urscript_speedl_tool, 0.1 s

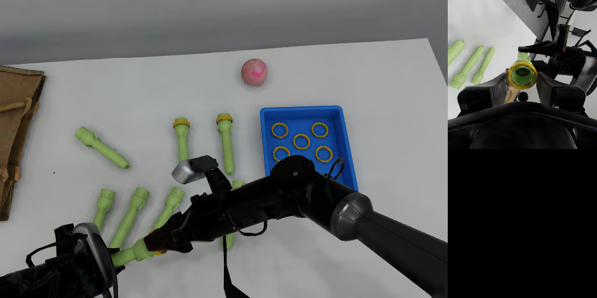R -93 528 76, -87 44 -23, -32 -85 -42, 39. L -176 574 43, 42 85 32, -37 -16 91, 22. Camera 747, 0 92 39, 100 0 0

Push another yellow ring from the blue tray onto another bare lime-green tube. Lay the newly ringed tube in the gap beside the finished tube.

speedl(in_tool([0.002, 0.000, 0.014, 0.00, 0.00, 0.00]), a=5) # right
rq_move(255) # right
speedl(in_tool([-0.002, -0.003, -0.004, 0.00, 0.00, 0.00]), a=5) # left
rq_move(255) # left
